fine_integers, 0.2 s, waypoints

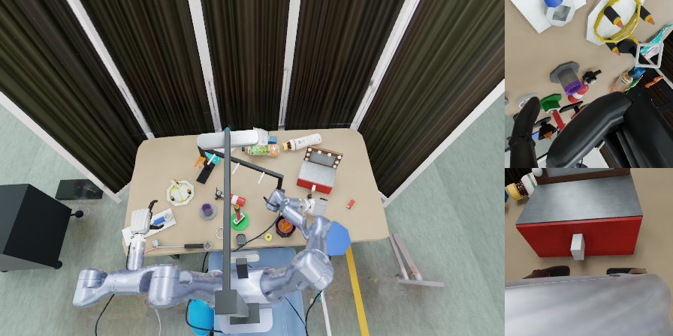R 398 -369 63, 80 -19 -57, -31 -94 -13, 43, tips -12 88 136, -25 118 152, -27 73 96, -43 81 86, -57 79 69. L 326 368 159, 48 -66 -58, 85 17 51, 99, tips 29 59 145, 40 150 147, 37 72 85, 53 78 76, 67 77 62. Camera -114 -38 1331, 48 -2 -88, -6 -100 -1
39757,-36903,6276,27006,-5350,14450,4253,-1209,8787,13559,-2484,11836,15195,-2692,7258,9636,-4331,8084,8621,-5669,7908,6937,32622,36839,15883,15792,15153,-1574,9896,2885,5946,14509,4021,14971,14655,3720,7197,8549,5304,7832,7634,6690,7685,6231

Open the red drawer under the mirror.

40498,-36433,6370,26709,-5656,14847,3964,-1210,8784,13562,-2484,11839,15196,-2692,7258,9636,-4331,8084,8620,-5669,7908,6937,32622,36839,15883,15792,15153,-1574,9900,2885,5946,14509,4020,14974,14654,3720,7197,8549,5304,7832,7634,6690,7685,6231
